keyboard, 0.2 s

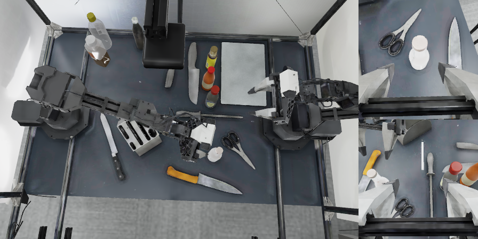R 230 739 257, -81 58 3, 4 0 100, 62. L 94 848 142, 66 73 -17, -24 0 -97, 61. Camera 1037, 0 96 26, 100 0 0

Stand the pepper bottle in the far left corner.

L> d1 f1 s1
